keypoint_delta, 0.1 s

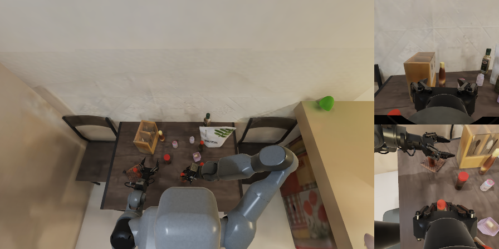R -56 1191 276, -53 84 13, 25 1 97, 25. L -269 1191 385, 13 29 95, 99 1 -14, 89. Camera 1394, -2 88 48, 100 2 0

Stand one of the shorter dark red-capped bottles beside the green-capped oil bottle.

R499495530508500539499499489
